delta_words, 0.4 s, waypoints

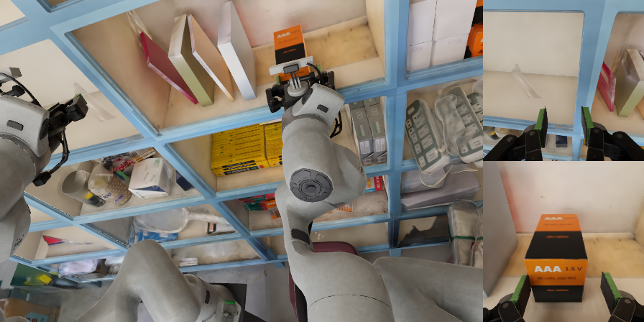R -67 582 603, -2 21 98, 100 -1 2, 87. L -496 379 465, -14 41 90, 99 0 15, 46. Camera 1006, -28 79 54, 94 33 0

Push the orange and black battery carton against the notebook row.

R left 9 up 3 away 25 ccw 1 tipleft 1 close 4 L tipaway 0 close 1
